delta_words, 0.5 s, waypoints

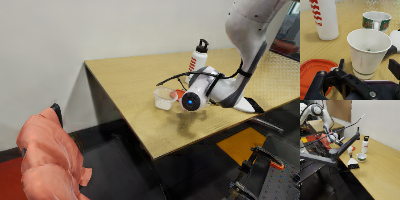R 354 468 811, 47 36 80, 86 0 -50, 88. Camera 541, 8 55 83, 99 -14 0

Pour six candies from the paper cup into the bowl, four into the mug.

R right 23 down 21 away 35 tipaway 0
